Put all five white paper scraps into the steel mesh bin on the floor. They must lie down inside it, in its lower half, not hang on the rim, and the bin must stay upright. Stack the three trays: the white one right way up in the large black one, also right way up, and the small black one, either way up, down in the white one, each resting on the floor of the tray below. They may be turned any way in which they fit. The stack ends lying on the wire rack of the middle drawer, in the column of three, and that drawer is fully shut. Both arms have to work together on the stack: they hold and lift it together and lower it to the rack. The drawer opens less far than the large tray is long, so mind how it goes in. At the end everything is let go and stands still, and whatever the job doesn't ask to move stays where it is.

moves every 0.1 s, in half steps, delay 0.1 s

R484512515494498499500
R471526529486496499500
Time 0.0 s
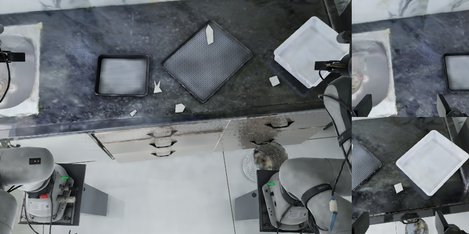C572 R633734370500589545600501498089e617682223 L373733378503588548600499494089e388685228

R453540546480494498500
R444546561474494497500
R440546574472496499500
R442544583472496499500
R441544585470496499493
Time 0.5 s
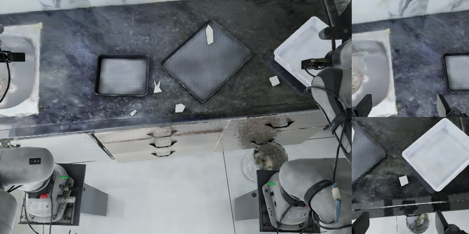C572 R623743377500595531600499502088e619672236 L373733378503588548600499494089e388685228

R441546587470494499493
R439546584470494499492
R440546582470494499500
R438546580472496501494
R438546576472498501500
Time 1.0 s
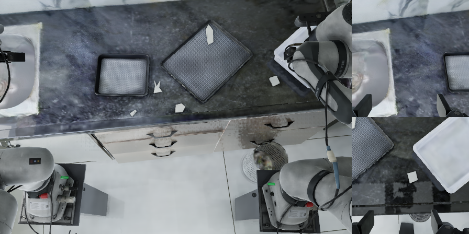C572 R614752388500599517600498508079e619661258 L373733378503588548600499494089e388685228

R436544574476498500492
R436544574480500500500
R435542572484500500494
R435542570488502501500
R435542572492502501494
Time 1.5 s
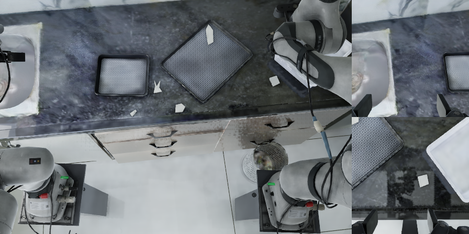C572 R602762400501600506599499510068e616657282 L373733378503588548600499494089e388685228

R434542574494502501500
R434544578496502502493
R432546580
R432546582498502504494
R432546582
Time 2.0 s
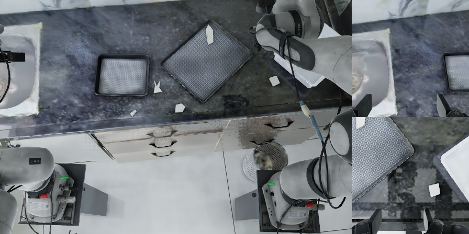C572 R591770410501600502599499511059e613659299 L373733378503588548600499494089e388685228

R432546582498504502493
R432548582
R432548582500504502494
R434548582
R436548582500502502494
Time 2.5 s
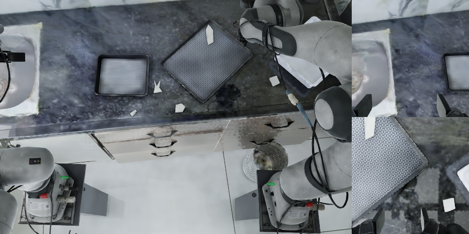C572 R581778419500600501599500511051e609663313 L373733378503588548600499494089e388685228

R436548582
R435548584
R435550584
R435550584
R437550584
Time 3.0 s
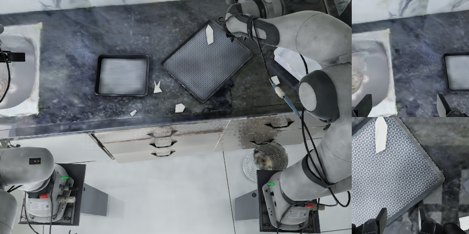C572 R570788430499600499599501511047e604671326 L373733378503588548600499494089e388685228

R437552584
R437552584500502498500
R440552582
R440552578
R458536560
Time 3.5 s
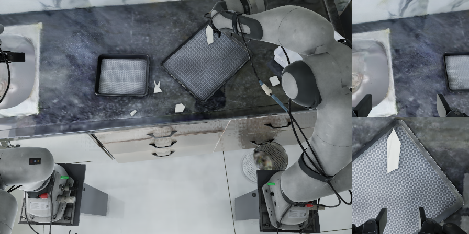C572 R559797442499600500599501511047e599682338 L373733378503588548600499494089e388685228

R463532553
R469528547
R471524545
R476518538
R481518532
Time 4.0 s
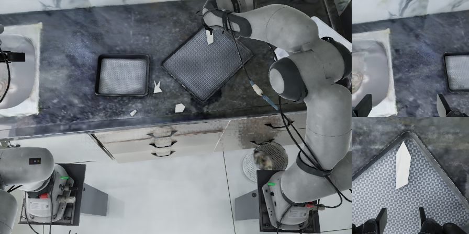C572 R553804449498600500599502511047e595691345 L373733378503588548600499494089e388685228

R483516528
R487514525
R488512521
R490512519
R490512519
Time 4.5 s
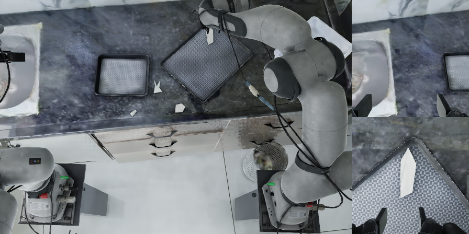C572 R550808452498600500599502511047e593696348 L373733378503588548600499494089e388685228

R492510519
R494506516
R497502512
R499498510
R501496508
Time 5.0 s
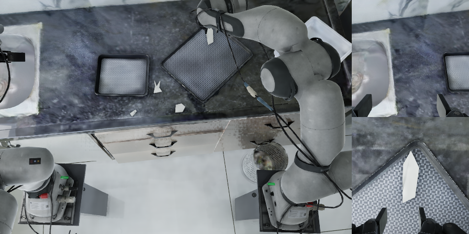C572 R549809453498600500599502511047e593699349 L373733378503588548600499494089e388685228

R501496506
R501496506
R499496506
R500498504
hold
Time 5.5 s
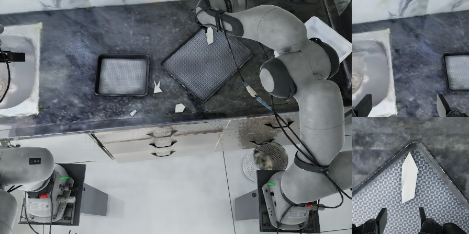C572 R549808454500600500599500510047e592700350 L373733378503588548600499494089e388685228

hold
hold
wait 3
R501520510
R502540522
R504562537500498500506
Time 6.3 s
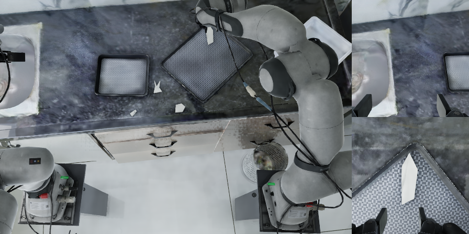C572 R549811455500600499600500510048e592704351 L373733378503588548600499494089e388685228

R505574547500498500506
R506560541
R506556537
R505548533
R503532526
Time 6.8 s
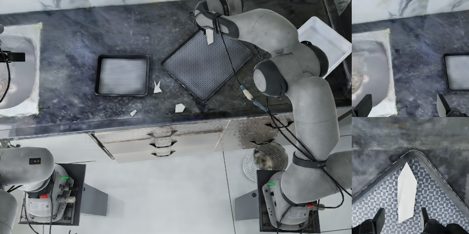C572 R549822460500600499600500509053e591713355 L373733378503588548600499494089e388685228

R502530520
R503528514
R503528510
R505522509
R503520508
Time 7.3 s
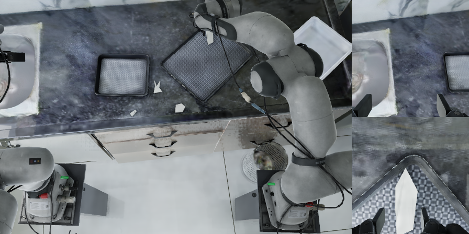C572 R549827461500600499600500508053e591718357 L373733378503588548600499494089e388685228

R503518510
R503518510
R503516510
R503514510502494502500
R503514510502494502500
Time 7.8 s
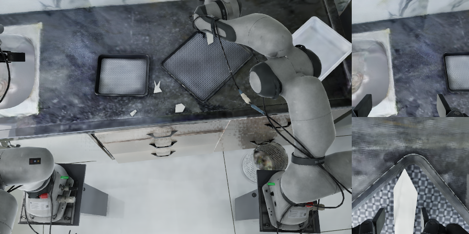C572 R549830461501600498600500508053e590720357 L373733378503588548600499494089e388685228

R503510510504494502500
R503506510504494502500
R503504510504494502500
R503504510504494502500
R503504510504494502500
R503504510504494502500
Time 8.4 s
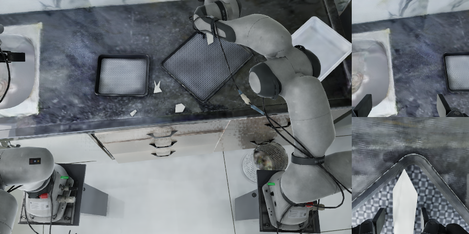C572 R549831461501600498600500509053e590721357 L373733378503588548600499494089e388685228

R501504510
R501504508
R500504504
hold
R498504498
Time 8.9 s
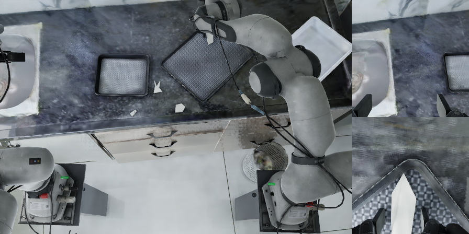C572 R550831462500600500599500511053e591721357 L373733378503588548600499494089e388685228

R498504498
R498504498
R498504498
R498504498
R498502498
R498502498
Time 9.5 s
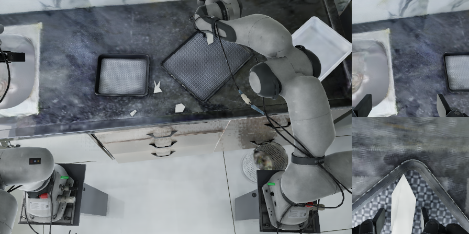C572 R550831462500600500599500511053e591721357 L373733378503588548600499494089e388685228

R498502498
R498502498498500500460
R498502498498500500460
R496504496498500500460
R497506492498500500460
R495508491498500500468
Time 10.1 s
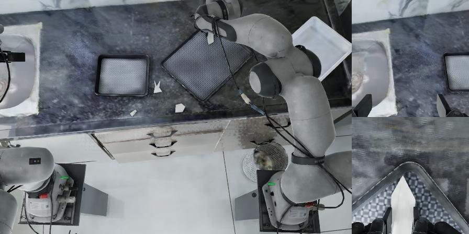C572 R550830463500600500599500511031e591721357 L373733378503588548600499494089e388685228

R495508489498500500469
R495482489498500500469
R495458489
R495434489
R495408489
R497416488
R500432482
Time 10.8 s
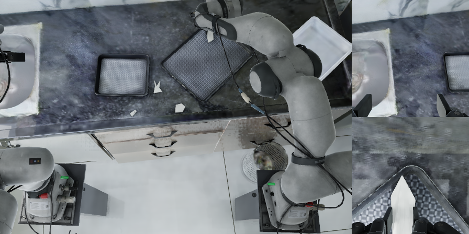C572 R549824465499600502599501511031e591720357 L373733378503588548600499494089e388685228

R502454476492500497490
R505470472492500497490
R505476474492500497490
R504474476494500497490
R504474480
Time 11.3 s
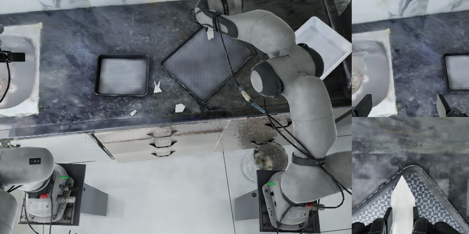C572 R549822464499600501599501510031e591717356 L373733378503588548600499494089e388685228

R502478484
R501486490
R501496494
hold
R502508502
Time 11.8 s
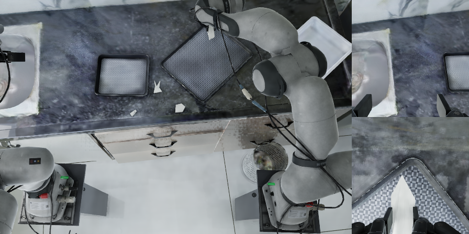C572 R550818461500600499599500511031e591713355 L373733378503588548600499494089e388685228

R500506504
R499504508
R499502510
R499502510
R499502510
R499502510
R499502510
R511488491500504500490
R521474474498506500490
R535468449496510502490
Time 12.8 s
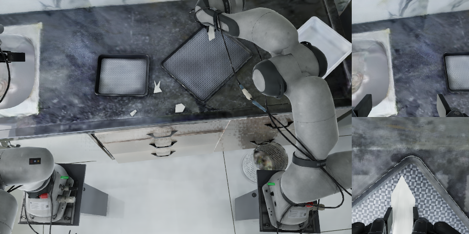C572 R550818461500600499600500509031e592711355 L373733378503588548600499494089e388685228

R548464426494512501490
R554464407492516501490
R557468395490516503490
R557472387490518503490
R558476385492518503490
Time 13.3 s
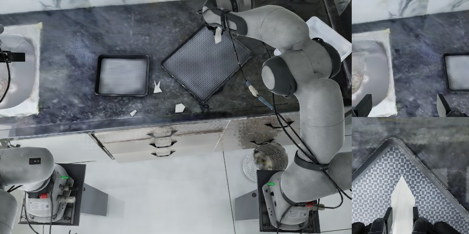C572 R559814451500600495600500501031e596699350 L373733378503588548600499494089e388685228

R560478385492518501490
R560480385492518501490
R559480387492520501490
R559480389494520501490
R561482392494520501490
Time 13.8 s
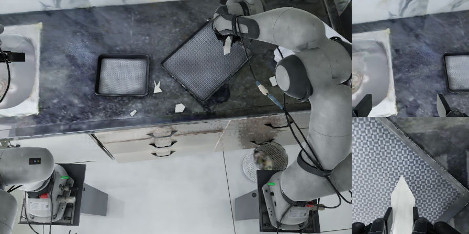C572 R569812433499599489599500489031e601685342 L373733378503588548600499494089e388685228

R563484392494520501490
R563484394494520499490
R563486394494520499490
R561486396494522499490
R560486398496522500490
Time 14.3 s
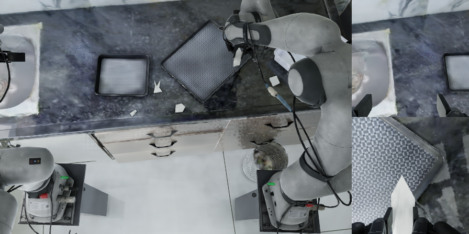C572 R579811419498599484598498479031e605677334 L373733378503588548600499494089e388685228

R560488399496522500490
R560488399496522500490
R558490399496522500490
R558492399496524498490
R558494401496524498490
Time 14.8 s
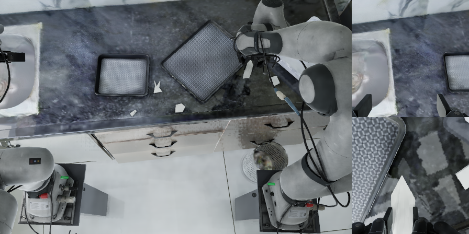C572 R589811404498598480594495467031e608670326 L373733378503588548600499494089e388685228

R558494401498524498490
R558496403498524498490
R558496403498524498490
R558498405498526498490
R556500407498526496490
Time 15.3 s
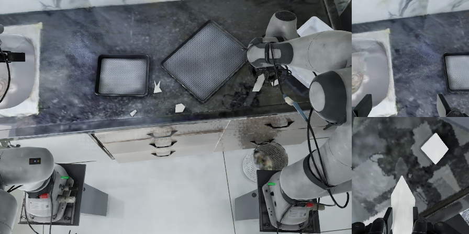C572 R600812388499597476589490455031e611665318 L373733378503588548600499494089e388685228

R556504407500528496490
R556506407501526494490
R557508409501526494490
R559510409501526492490
R561514412501526492490
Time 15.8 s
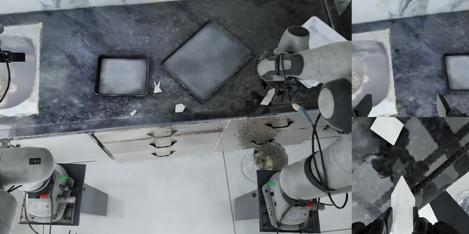C572 R610815373498597474580486441031e614662311 L373733378503588548600499494089e388685228

R563516414501528490490
R561520414503528490490
R561524416503528490490
R558528417503526490490
R558532419503526490490
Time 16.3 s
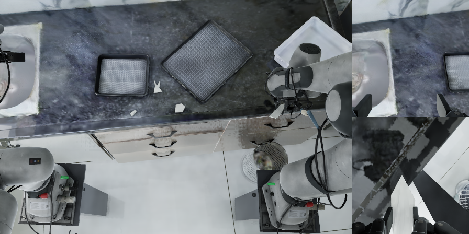C572 R621820359500596474567481429031e617661308 L373733378503588548600499494089e388685228

R556536423505528490490
R556540425505528492490
R554548427505528492490
R553556431505526492490
R551564435503526494490
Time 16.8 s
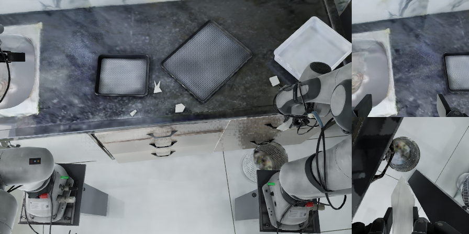C572 R631829346500597477552480417031e620662311 L373733378503588548600499494089e388685228

R551572437503524494490
R548578440502522498490
R546584444502522498490
R541590448504518502490
R539594452504514504490
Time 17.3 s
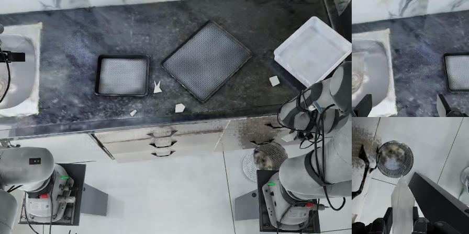C572 R639841337498598480539482410031e628670324 L373733378503588548600499494089e388685228

R534598457503512508490
R532602463503510508490
R527606475503508510490
R520610480503506510490
R514614485503502512490
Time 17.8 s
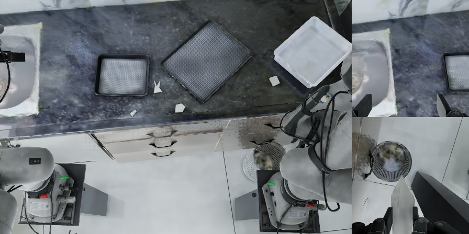C572 R643856332493598482532485406031e642684336 L373733378503588548600499494089e388685228

R511616489505500513490
R509616493505500511490
R509616495505500511490
R504616496505498511490
R502616498505498511490
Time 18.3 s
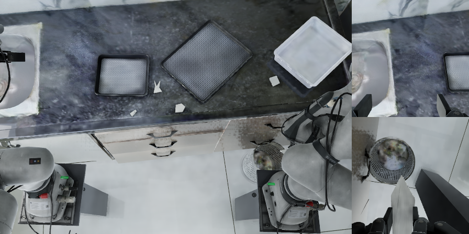C572 R645876331486598484531489405031e658706343 L373733378503588548600499494089e388685228

R502616498505498511490
R502614498505498509490
R502614500505498509490
R502614502505498509490
R500614502505496509490
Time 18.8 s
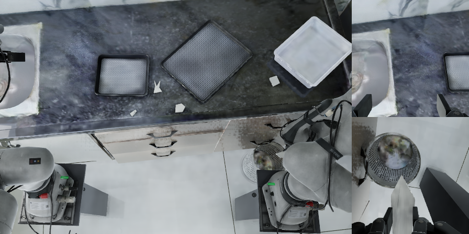C572 R645892331481597486530492405031e666723344 L373733378503588548600499494089e388685228

R500614502507496507490
R498614502505496507490
R498614502505498507490
R498614504505498507490
R498616502505498507490
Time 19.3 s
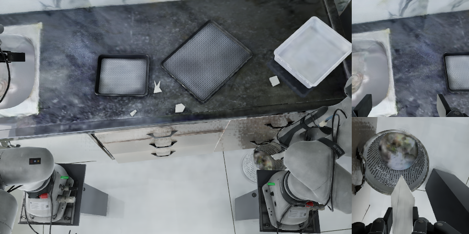C572 R644912333478597489529495405030e671744342 L373733378503588548600499494089e388685228

R498614502503496508490
R496608500503496508490
R496598498501496508490
R496586498501496506490
R496574496501496506490
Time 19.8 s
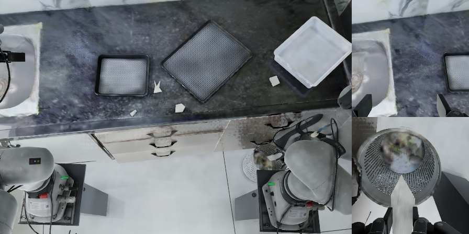C572 R643928335475596491529498404030e672758338 L373733378503588548600499494089e388685228

R496560496499494506490
R499546494499494506490
R499538492500494504490
R499532490500494504490
R497530488499496506490
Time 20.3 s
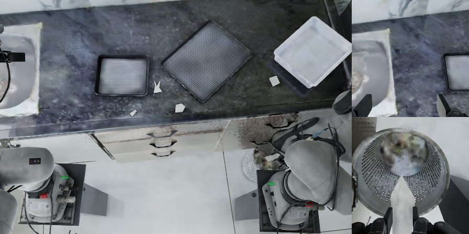C572 R643935336475596491529499404030e671766336 L373733378503588548600499494089e388685228

R497528488499496506490
R497528488499496506490
R497526488499494506490
R497520488498494504490
R497514488498494504490
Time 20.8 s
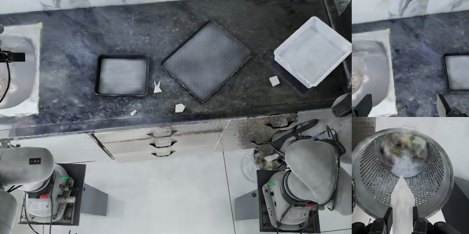C572 R643938336474596492528500404030e671769334 L373733378503588548600499494089e388685228

R497510488498494504490
R497508486498494504490
R498506484498494504490
R496506483498494504490
R497506486498494504490
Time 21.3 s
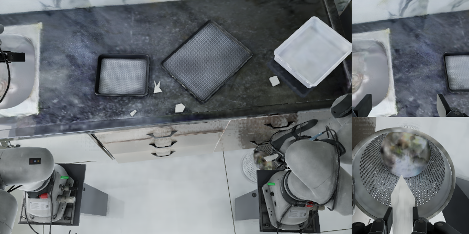C572 R643939336473596491529499404030e671770334 L373733378503588548600499494089e388685228

R501504488
R503502492
R504500496
hold
hold
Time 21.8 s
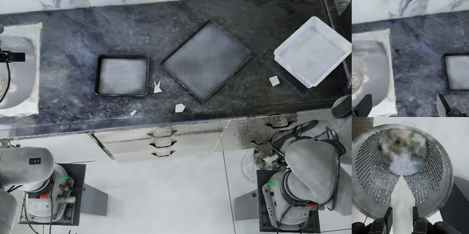C572 R643940334472596490531499405030e671770333 L373733378503588548600499494089e388685228

hold
hold
R500500498500500500530
R500498498500500500530
R500498500500500500530
R500498500500502500522
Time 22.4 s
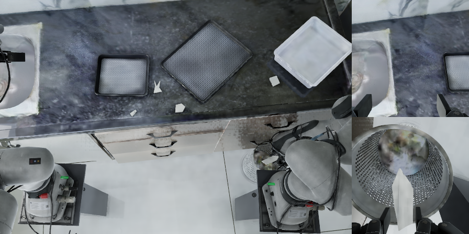C572 R643940334472596490531499405048e671770333 L373733378503588548600499494089e388685228

R500498500500502500512
hold
hold
hold
hold
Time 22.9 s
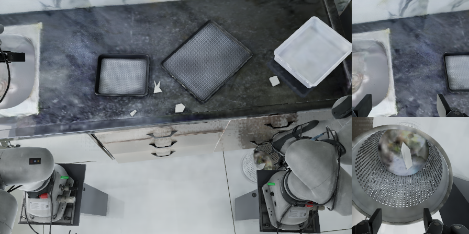C572 R643940334472596490531499405060e671769334 L373733378503588548600499494089e388685228

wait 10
R481468492494506497500
R464436482490510495500
R444396474485514490500
R433368467481516486500
R425348464479514484500
R423340462479512484500
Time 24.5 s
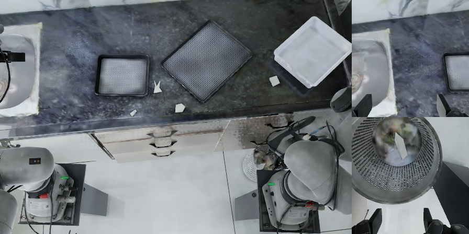C572 R632927330473595486521491403060e666760342 L373733378503588548600499494089e388685228

R423338462481510484500
R425338462484508482500
R425342464486504482500
R423344468488502483500
R418348474492498483500
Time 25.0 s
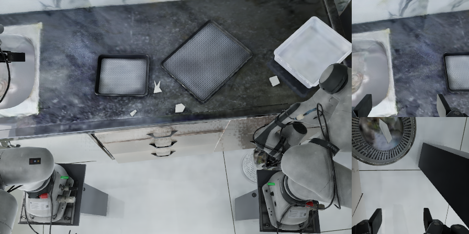C572 R612899323480595477513479403060e647737356 L373733378503588548600499494089e388685228

R418352480496494483500
R413358485500488484495
R410362491501482486495
R406368499505476486500
R401372506507472489500
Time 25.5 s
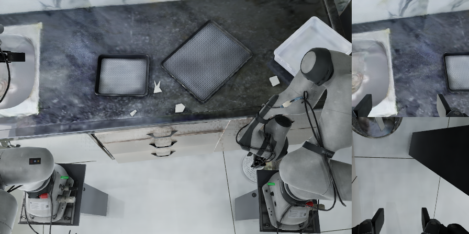C572 R592876320487596474520477405055e622715358 L373733378503588548600499494089e388685228

R394378512509464491500
R388384515511460493500
R383388523512456497500
R377390528512452499500
R389400529510456501500
